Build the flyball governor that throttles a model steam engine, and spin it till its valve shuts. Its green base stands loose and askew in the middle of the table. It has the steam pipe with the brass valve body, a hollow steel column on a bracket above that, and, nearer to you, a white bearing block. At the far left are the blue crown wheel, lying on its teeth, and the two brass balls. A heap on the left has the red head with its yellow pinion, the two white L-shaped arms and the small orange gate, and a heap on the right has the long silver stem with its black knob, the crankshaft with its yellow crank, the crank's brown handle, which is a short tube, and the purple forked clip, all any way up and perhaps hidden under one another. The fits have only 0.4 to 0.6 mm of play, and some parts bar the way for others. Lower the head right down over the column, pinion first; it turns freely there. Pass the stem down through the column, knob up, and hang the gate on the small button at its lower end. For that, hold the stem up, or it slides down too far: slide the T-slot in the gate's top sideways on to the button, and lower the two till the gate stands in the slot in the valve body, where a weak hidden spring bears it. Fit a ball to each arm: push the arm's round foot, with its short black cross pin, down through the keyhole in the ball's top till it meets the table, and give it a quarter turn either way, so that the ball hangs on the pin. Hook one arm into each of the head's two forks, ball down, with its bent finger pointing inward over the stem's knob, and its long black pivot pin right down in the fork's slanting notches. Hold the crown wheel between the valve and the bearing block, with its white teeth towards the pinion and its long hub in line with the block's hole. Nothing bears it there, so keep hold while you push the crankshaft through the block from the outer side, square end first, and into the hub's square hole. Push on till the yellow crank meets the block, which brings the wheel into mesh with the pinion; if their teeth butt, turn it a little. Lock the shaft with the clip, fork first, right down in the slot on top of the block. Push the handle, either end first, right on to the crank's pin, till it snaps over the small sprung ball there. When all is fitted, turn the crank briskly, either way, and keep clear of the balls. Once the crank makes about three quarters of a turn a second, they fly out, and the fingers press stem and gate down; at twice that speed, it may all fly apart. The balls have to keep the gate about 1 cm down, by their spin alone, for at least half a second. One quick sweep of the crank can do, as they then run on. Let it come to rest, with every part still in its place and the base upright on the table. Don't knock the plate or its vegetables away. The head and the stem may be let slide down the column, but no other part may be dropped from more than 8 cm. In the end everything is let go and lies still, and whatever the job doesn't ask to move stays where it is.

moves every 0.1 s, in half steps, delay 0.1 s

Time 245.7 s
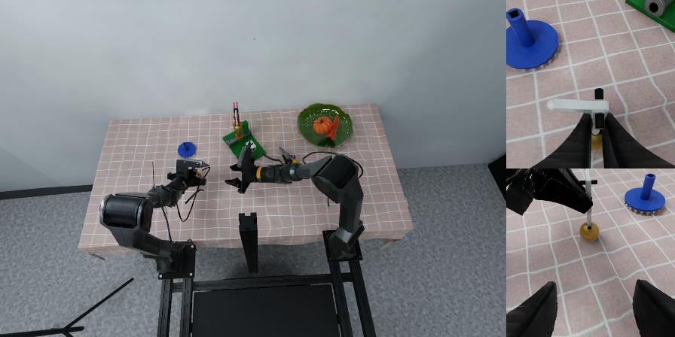C562 R475732364416550522526500597054 L441738372516568571598499479006

hold
hold
hold
hold
hold
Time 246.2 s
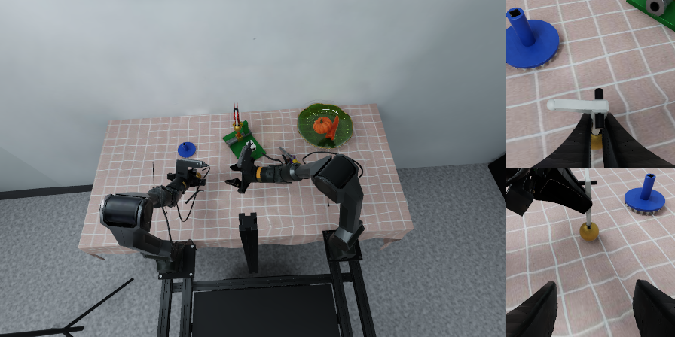C562 R475732364416550522526500597054 L440738372515568571598500480006

hold
hold
L500510500
L500518500
L502522500
L502520500
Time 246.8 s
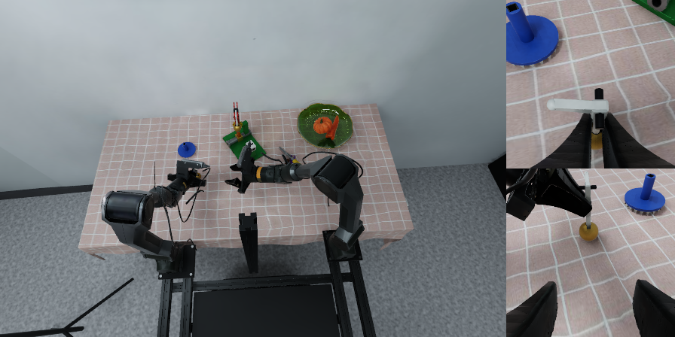C562 R475732364416550522526500597054 L440741372515569571598500480006

L502516500
L502512502
L502510502
L504506502502494500494
L502504500500486500494
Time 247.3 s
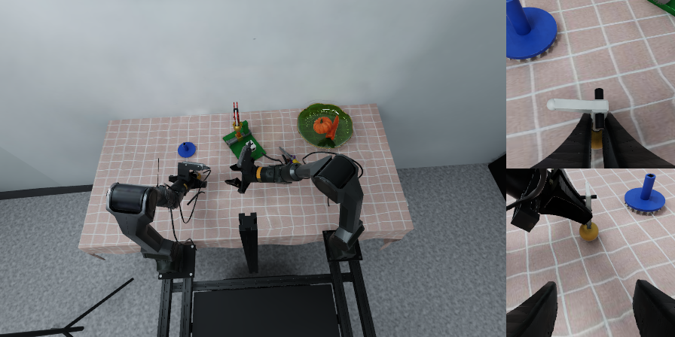C562 R475732364416550522526500597054 L441743372515568572598500480006

L500504498498480500494
L498506496498478500494
L498504496498478500494
L498504498498476500494
L500504498498476500494
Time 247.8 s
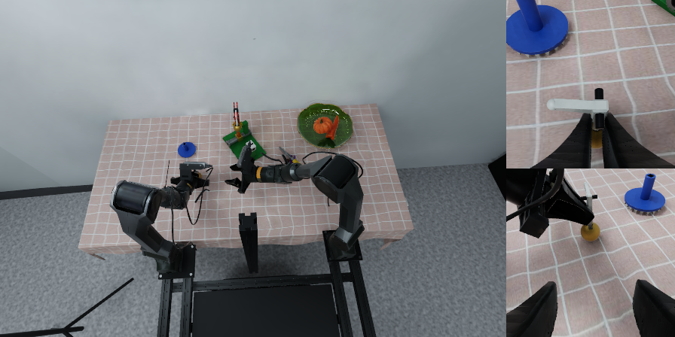C562 R475732364416550522526500597054 L441743372504567574600500495006

L500504498498476500494
L500504500498468500494
L500504500496462500494
L500504500496456500494
L500504498496454498494
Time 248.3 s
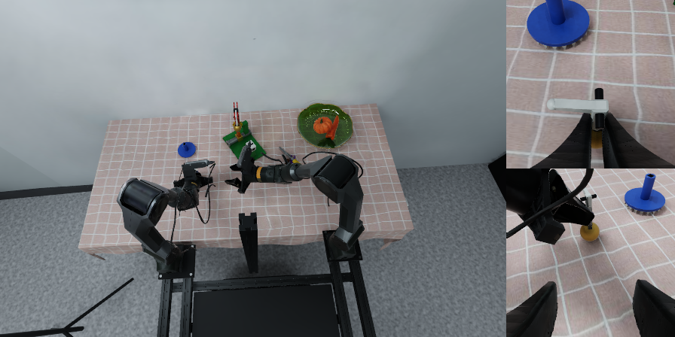C562 R475732364416550522526500597054 L441743372487567573599501517006

L500504498498468498494
L500504498498482498494
L502504500
L502504500
L502504500
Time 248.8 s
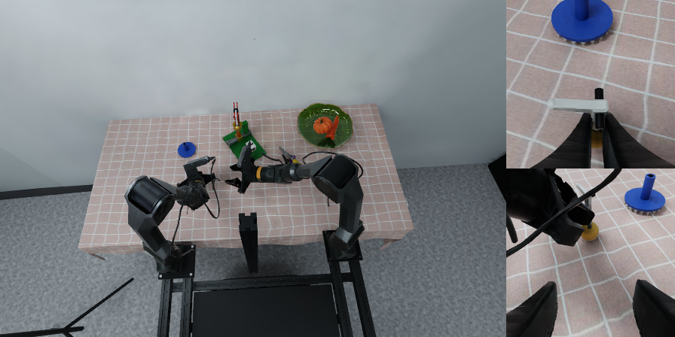C562 R475732364416550522526500597054 L441743372477568570595500531006

L504504500
L502504500
L502504500
L502504500
L504502500
L504502500
hold
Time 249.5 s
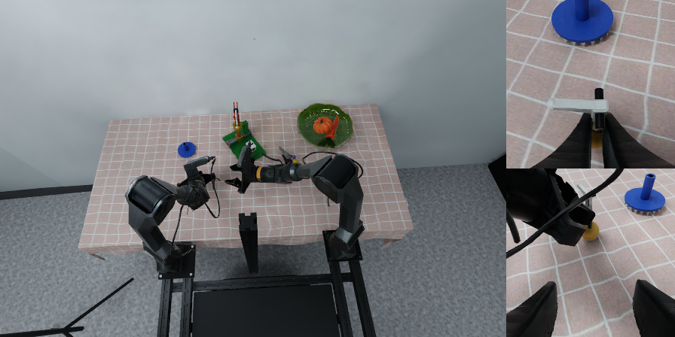C562 R475732364416550522526500597054 L441743372477568570595500531006

hold
hold
L502502498498502500514
L502502498498502500513
L502502498500502500510
L500494504
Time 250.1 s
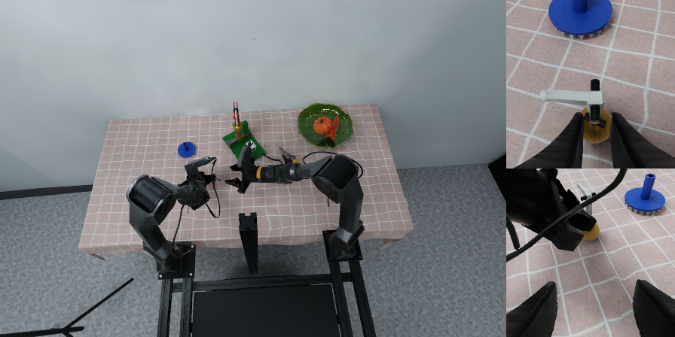C562 R475732364416550522526500597054 L441745371478570568595501530018

L496490504
L496490506
L496492506
L496492504
L498494502
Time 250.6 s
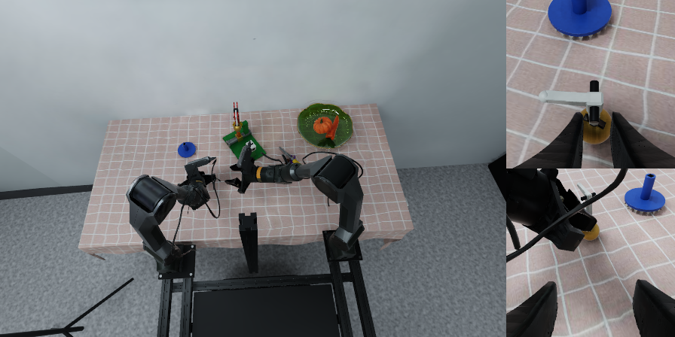C562 R475732364416550522526500597054 L441744372478569569595501530018

hold
hold
hold
L508478477498500498520
L517454457498502498520
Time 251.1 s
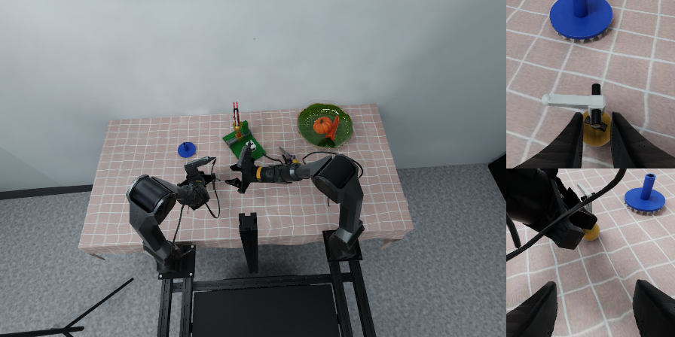C562 R475732364416550522526500597054 L441743372477568570595500530022

L532452450494518496510
L542464453487532491500
L549476468485546491500
L554480478485552491500
L549484490486554495500
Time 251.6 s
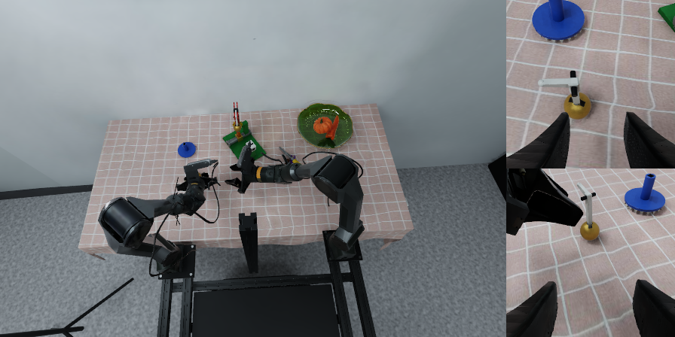C562 R475732364416550522526500597054 L448733364494571570599496512037

L546484500488554499500
L540482507490556501500
L537476515492556503500
L529474518494556506500
L523474520495558508500
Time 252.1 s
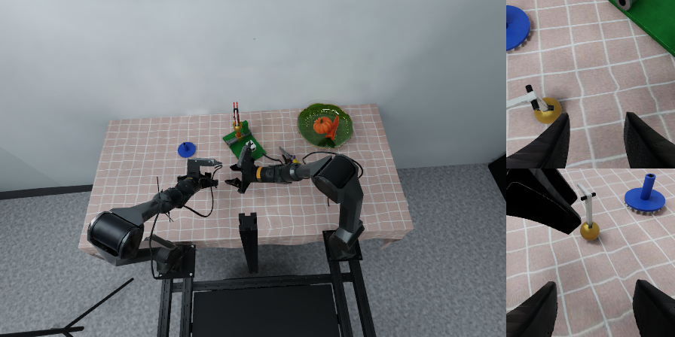C562 R475732364416550522526500597054 L453730366516576563598496479037

L511474519495558508500
L503474516495558508500
L493478512495556510500
L487482507493556510500
L478484500493556512500
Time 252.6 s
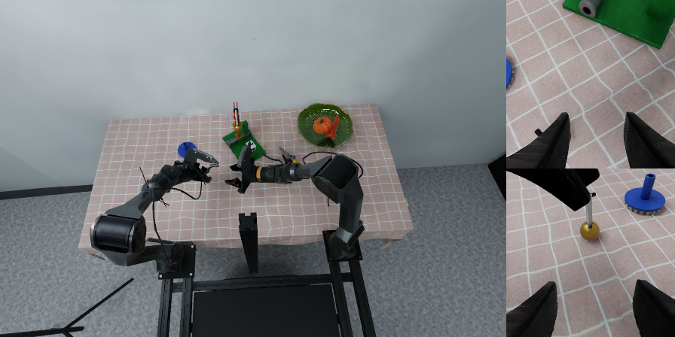C562 R475732364416550522526500597054 L451725370531579553585503447037

L472484498493556510500
L466486493493558510500
L463488491491558507500
L463492491492558505500
L462496493490558503500
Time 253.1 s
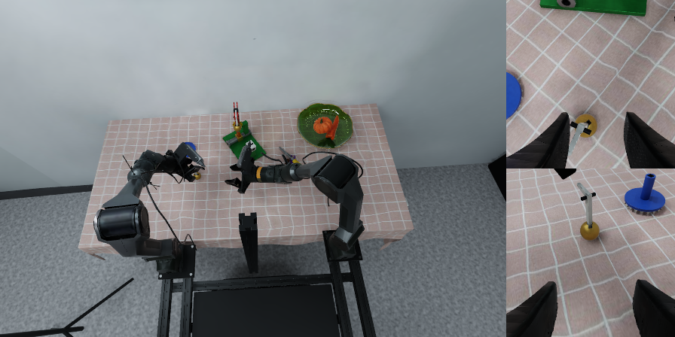C562 R475732364416550522526500597054 L442723370540584537561506421037

L466504499490556501500
L472508502490552499500
L482508501492540499500
L496512498494526498500
L506514498494516496500
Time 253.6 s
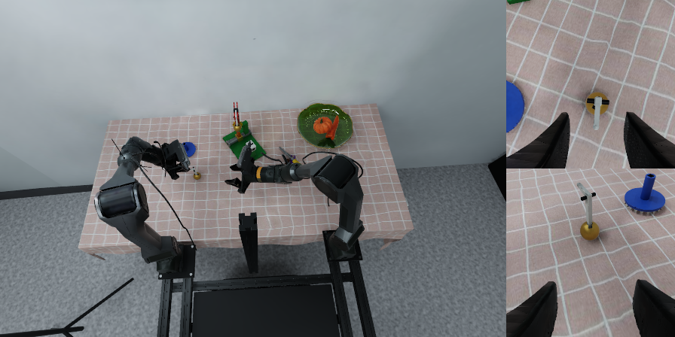C562 R475732364416550522526500597054 L435725371546586520535503406037

L510516499496510496500
L512514501496510496500
L514514501498510496500
L514516503498508496500
L514512505498508496500
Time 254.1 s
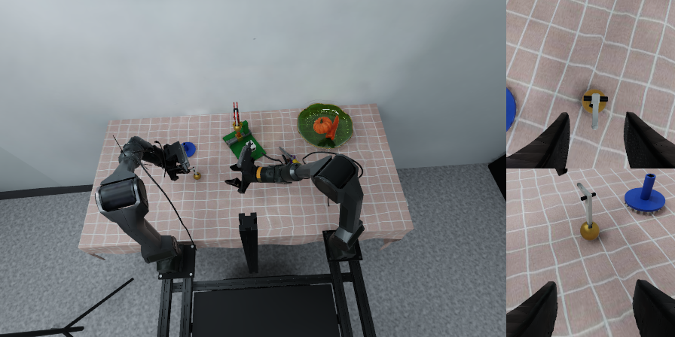C562 R475732364416550522526500597054 L436728371547587517532501405037

L512508503498506496500
L512502503500504496500
L510500503
L510498503
L510498501500504494500
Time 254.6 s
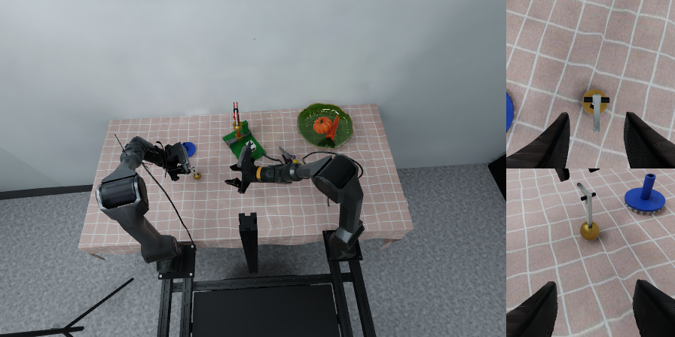C562 R475732364416550522526500597054 L436729372547587516531501405037

L510498501
L508498499
L506498498
L504498498
hold
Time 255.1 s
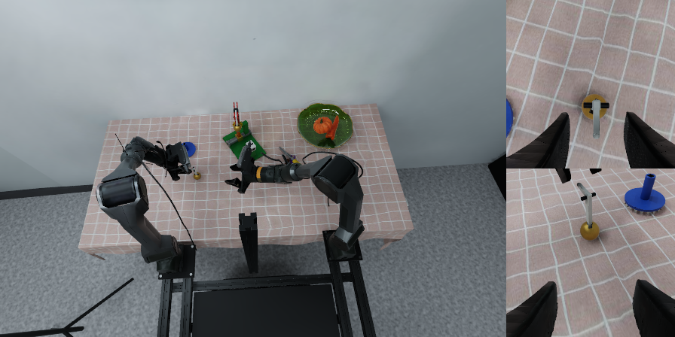C562 R475732364416550522526500597054 L437729372549586516530500405037

hold
hold
hold
L506512502
L510522505
L510528505
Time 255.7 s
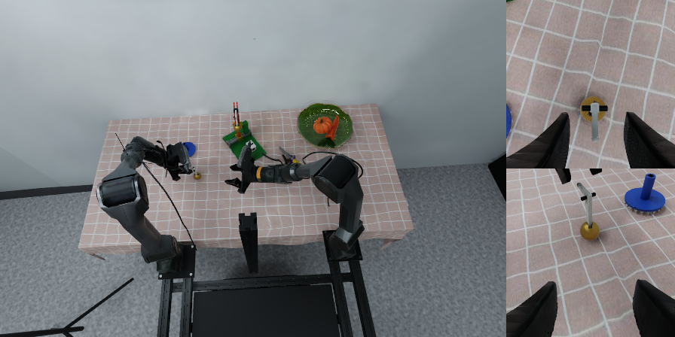C562 R475732364416550522526500597054 L438730372550585515529500404037

L508528505
L506526502
L504524502
L504524502
L504524502
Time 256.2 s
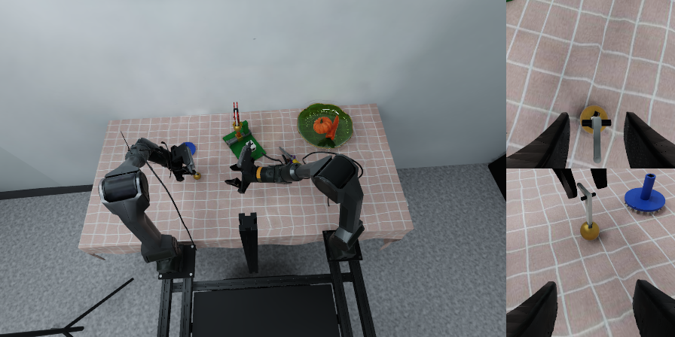C562 R475732364416550522526500597054 L440734373550585515528500404037

L504522500
L500516500
L498512500
L496510498
L496508498
